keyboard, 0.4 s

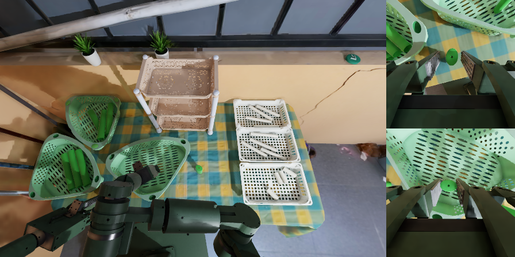R -199 632 95, -13 97 22, 87 0 50, 29. L -373 639 -7, 11 93 36, 96 0 -28, 45. Base. Camera 700, -3 91 42, 100 4 0

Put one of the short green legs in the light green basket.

R> f4 w1 x4
